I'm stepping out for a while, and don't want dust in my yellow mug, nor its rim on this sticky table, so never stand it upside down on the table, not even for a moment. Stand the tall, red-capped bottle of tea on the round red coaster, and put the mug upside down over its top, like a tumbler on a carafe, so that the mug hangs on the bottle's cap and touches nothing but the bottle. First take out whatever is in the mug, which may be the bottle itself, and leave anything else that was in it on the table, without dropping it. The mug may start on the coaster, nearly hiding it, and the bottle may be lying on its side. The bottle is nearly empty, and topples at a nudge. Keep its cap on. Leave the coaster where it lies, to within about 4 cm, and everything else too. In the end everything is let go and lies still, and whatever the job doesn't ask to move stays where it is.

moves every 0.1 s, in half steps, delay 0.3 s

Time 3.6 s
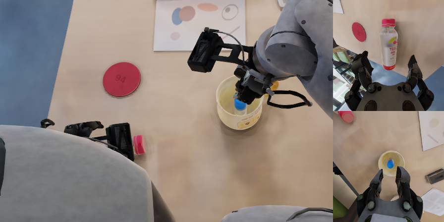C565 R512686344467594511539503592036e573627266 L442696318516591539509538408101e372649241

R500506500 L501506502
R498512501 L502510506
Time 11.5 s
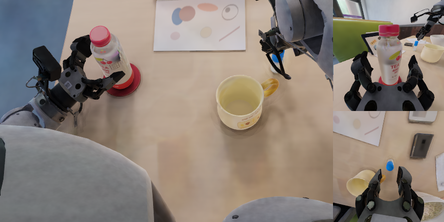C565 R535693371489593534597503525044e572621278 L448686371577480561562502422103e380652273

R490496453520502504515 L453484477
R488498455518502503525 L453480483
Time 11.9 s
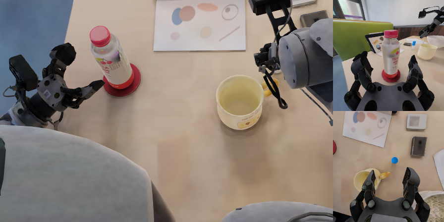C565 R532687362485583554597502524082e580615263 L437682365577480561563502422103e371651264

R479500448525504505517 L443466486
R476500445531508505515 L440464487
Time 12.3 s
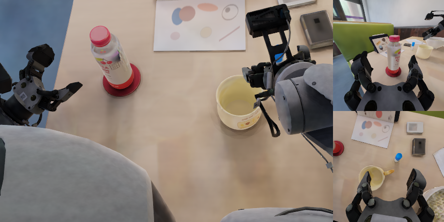C565 R529684356484571569598501521108e583610255 L427677362577480561562501422103e364648258

R475508453533510504500e488534468 L477486495
R462530432531510505500e477560459 L482490497
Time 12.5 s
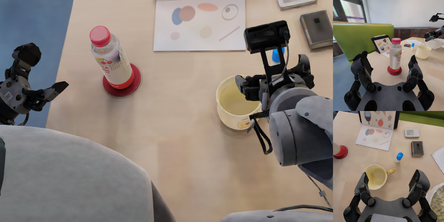C565 R526684351485563576598501519119e583609252 L421673361577480561563501422103e360646256

R460538433531512507500 L493498498
R466548439529512506500
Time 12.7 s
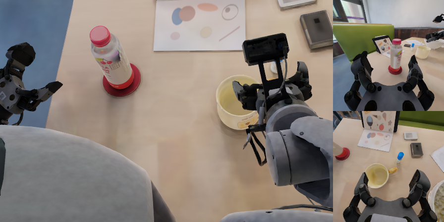C565 R525683348487554583599499516119e583611250 L419672360577480561563501422103e358645255

R470554444525510505500
R479544460518510503500
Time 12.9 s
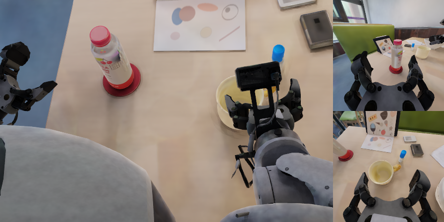C565 R522684344488545588599499514119e581615247 L418671360577480561563502422103e357645255

R484538469513508502500
R487530479513506500500e458542465
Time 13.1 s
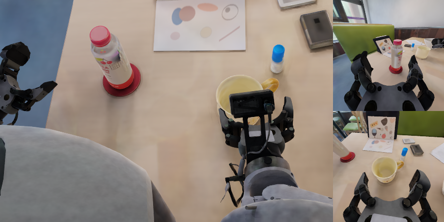C565 R518689337492531595600499509119e576624242 L418671360577480561563502422103e357645254

R490528480511506501500e460536466
R495522485509506501500
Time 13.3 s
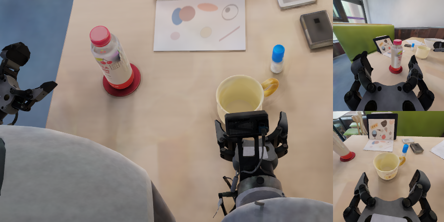C565 R517692333494525597600500506119e571630239 L418671360577480561563502422103e357645254

R495516489506504500500
R498510494
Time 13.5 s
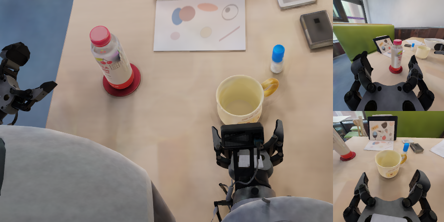C565 R515695331496520598600499504119e567634236 L417671360577480561563502422103e357645254

R496510495504502501500
R498510494
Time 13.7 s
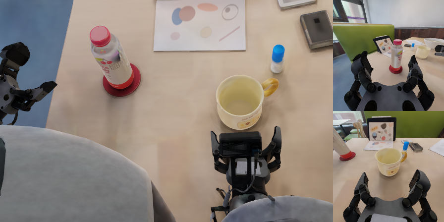C565 R514697330497517598600500503119e565637234 L417671360577480561563502422103e357645254

R498514492504502501500
R498510494506502500500e474516479
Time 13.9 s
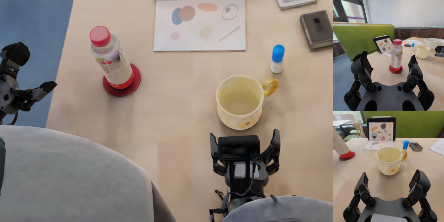C565 R514698329498516599600500502119e563638233 L417671360577480561563502422103e357645254

R499508498e479510481
R504506499
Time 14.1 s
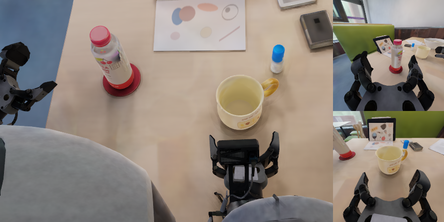C565 R514699328498514599600500502119e562639233 L417671360577480561563502422103e357645254

hold
hold
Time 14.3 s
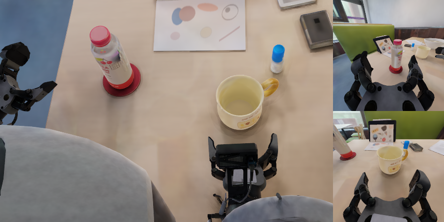C565 R513700328499512599600500502119e560640231 L417671360577480561563502422103e357645254

hold
R500502508
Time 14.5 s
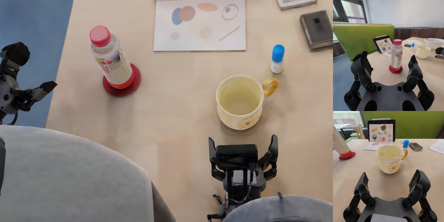C565 R513700328499512599600500501119e559640230 L417671360577480561563502422103e357645254

R500504515
R502506533
R502508547
R502510560
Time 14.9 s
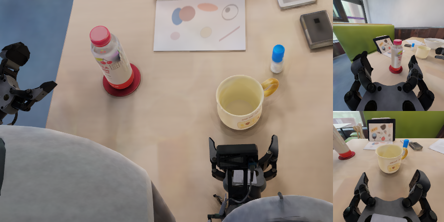C565 R513701328499513599600500501119e559641231 L417671360577480561563502422103e357645254

R502512566
R501510563e476524522
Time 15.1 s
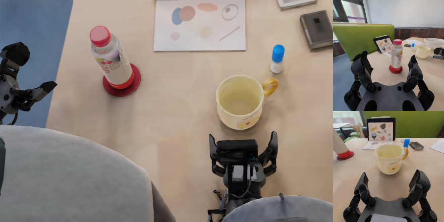C565 R514702331499513599600500501119e558642232 L417671360577480561563502422103e357645254

R500508554e477520520
R502506541
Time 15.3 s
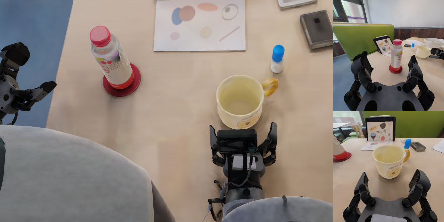C565 R514703335499513599600500501119e557643234 L417671360577480561563502422103e357645254

R503502535
R501500523
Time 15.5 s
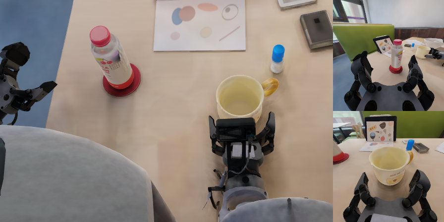C565 R514705341499513599600500502119e555646237 L417671360577480561563502422103e357645254

R500498515
R500500508500502500460
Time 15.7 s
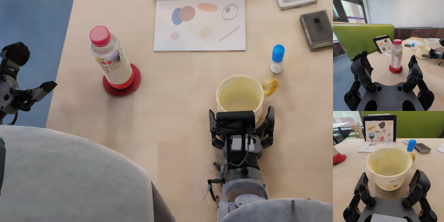C565 R514706346499513599600500501119e553647239 L417671360577480561563502422103e357645254

R500498508500500500460
R502498506500500500464
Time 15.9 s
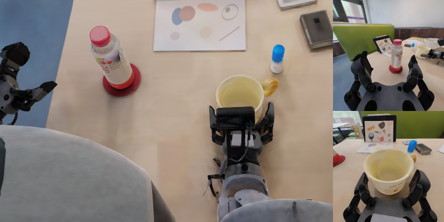C565 R514706348499513599600500501119e552648240 L417671360577480561563502422103e357645254

R501496504502500499475
R503496503502500499475
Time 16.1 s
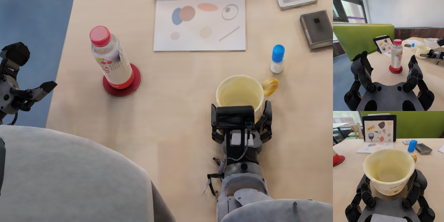C565 R514706348499513599600500501103e552648240 L417671360577480561563502422103e357645254

R503498503500500500475
R501488504
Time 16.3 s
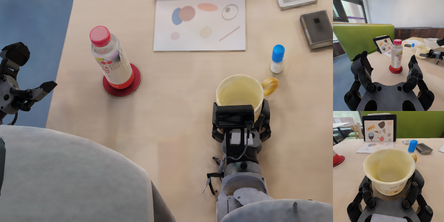C565 R514706348499513599600500501098e552648240 L417671360577480561563502422103e357645254

R501480502
R496464501500494506490
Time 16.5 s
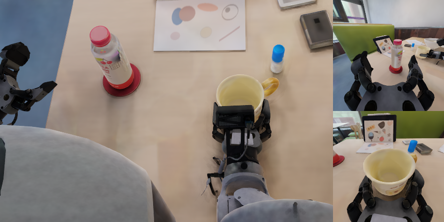C565 R514706348500513599600500501098e552648241 L417671360577480561563502422103e357645254

R494454502500490513490
R489440504500484519490
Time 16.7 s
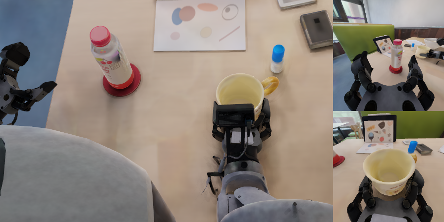C565 R514705349499513599600500501098e553647241 L417671360577480561563502422103e357645254

R478436505498480521490
R466432506499476523490
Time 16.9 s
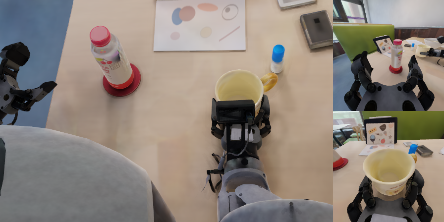C565 R513701349496513599600503503098e555646240 L417671360577480561563502422103e357645254

R459432509500476525490
R450430514498476528490
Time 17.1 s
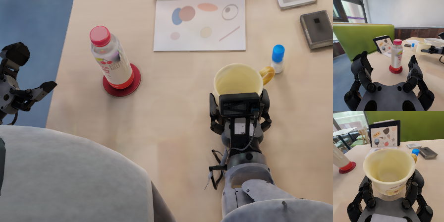C565 R511695350489513599599511509098e560642240 L417671360577480561563502422103e357645254

R441426518498476528490
R433422521500476527490e504496507
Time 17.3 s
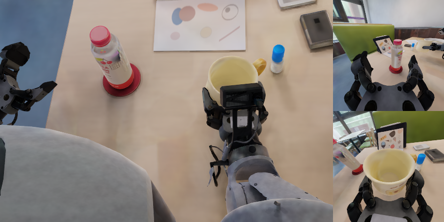C565 R508691350482513598597518516098e563640240 L417671360577480561563502422103e357645254

R429420520500476527490e497506509
R424420519500476527490
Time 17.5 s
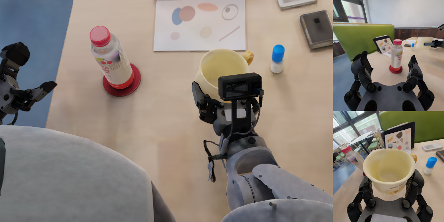C565 R501683352470512595592530525098e566637242 L417671360577480561563502422103e357645254

R419418521500476527490
R417418522500476527490
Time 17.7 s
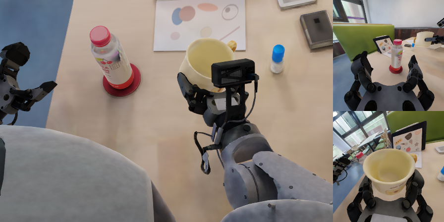C565 R494676354460509591586539533098e566637243 L417671360577480561563502422103e357645254

R414416521501476529490
R417416517501478529490
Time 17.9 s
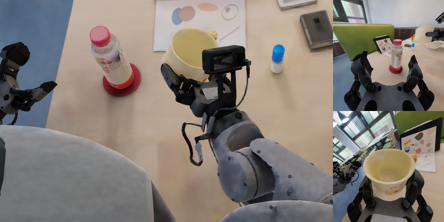C565 R487669355452506587579547540098e566638245 L417671360577480561563502422103e357645254

R417418516499476530490
R426426513496478533490
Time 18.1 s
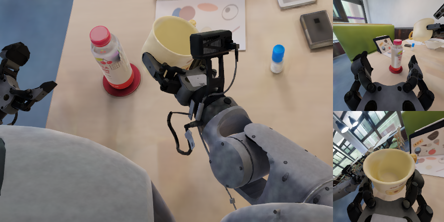C565 R478662357444502583570554546098e564640248 L417671360577480561563502422103e357645254

R438436511492480534490e458530521
R458458507485484532490e463526509
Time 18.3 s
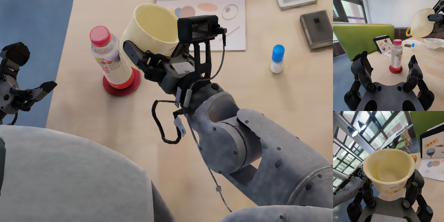C565 R470654359437496578560561551098e561642251 L417671360577480561563502422103e357645254

R475468508479490534490
R489484504466492540490
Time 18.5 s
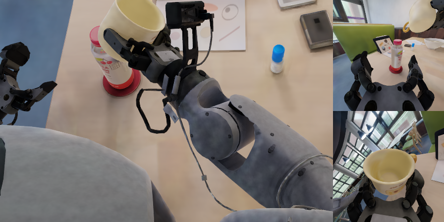C565 R463648360432491573548569554098e558645254 L417671360577480561563502422103e357645254

R494492502458492547490
R500498500445492557490
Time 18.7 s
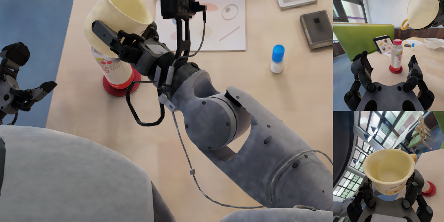C565 R459644360430487570537578551098e555647255 L417671360577480561563502422103e357645254

R500500500437490566490
R499498498435490568490
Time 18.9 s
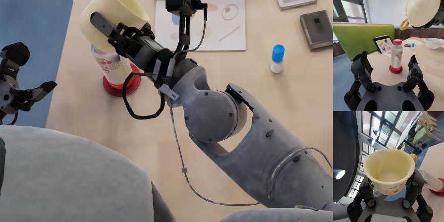C565 R458643361429486569527586544098e553648255 L417671360577480561563502422103e357645254

R500498500434490569490e452524467
R500500500434490569490e445524465
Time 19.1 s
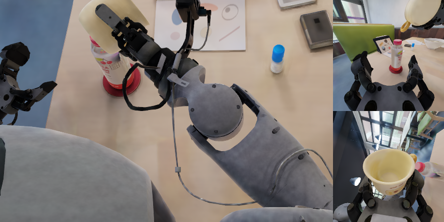C565 R458643361430486570507596526098e551649254 L417671360577480561563502422103e357645254

R500498500434490571490
R500500500434490569490
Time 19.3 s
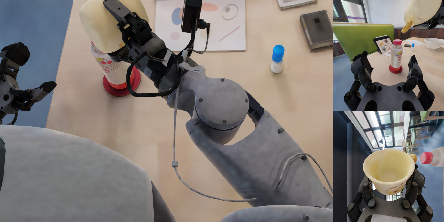C565 R457644360431486571476597496098e547652251 L417671360577480561563502422103e357645254

R500500500434490569490
R502498499434490569490
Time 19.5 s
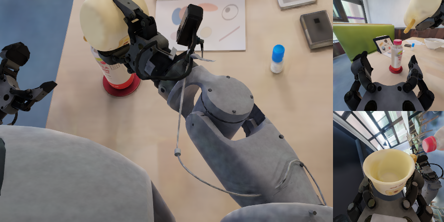C565 R457643360431486571454584472098e542654248 L417671360577480561563502422103e357645254

R500498500434490569490
R503498501452494553490e433510475
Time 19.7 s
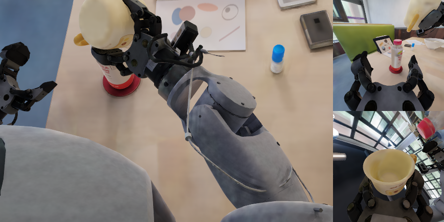C565 R456644360432487572437561452098e537655245 L417671360577480561563502422103e357645254

R501496502468496537490e445506479
R503500501483500520490
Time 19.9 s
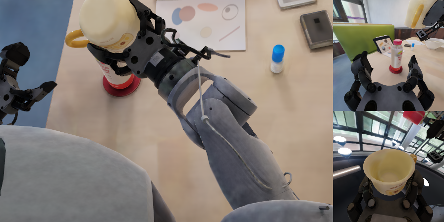C565 R456644359432487572429538440098e533656243 L417671360577480561563502422103e357645254

R500500500495500506490
hold
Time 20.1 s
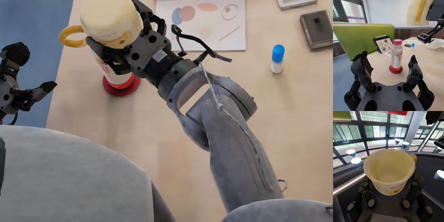C565 R456643359432487573426508433098e526658241 L417671360577480561563502422103e357645254

hold
hold
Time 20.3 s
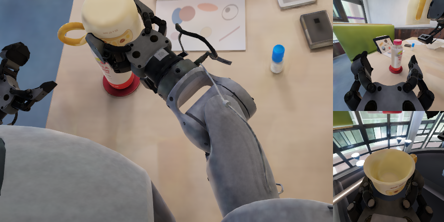C565 R456643359433487573426501432098e524658240 L417671360577480561563502422103e357645254

R493506504
R487510510
R474518523
R462524533
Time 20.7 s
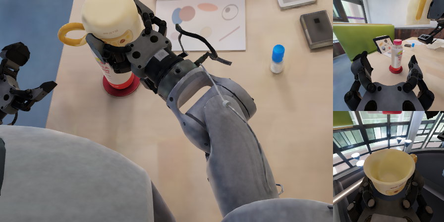C565 R456643359433487573426500433098e523658240 L417671360577480561563502422103e357645254

R456534539
R452536542
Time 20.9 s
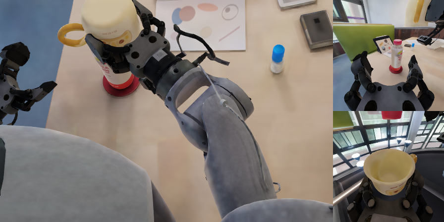C565 R455645361433488573426500432098e522658241 L417671360577480561563502422103e357645254

R465524530
R470530524
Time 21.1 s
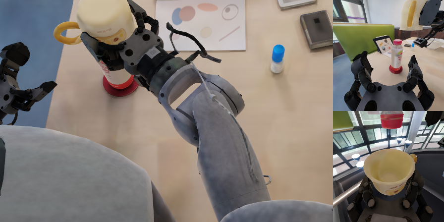C565 R451648364433488573426500433098e520659245 L417671360577480561563502422103e357645254

R472544525
R476562518
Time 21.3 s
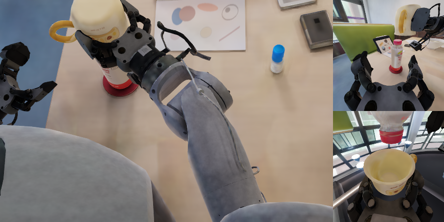C565 R447652368433488573426500432098e518659249 L417671360577480561563502422103e357645254

R487562510
R493566504
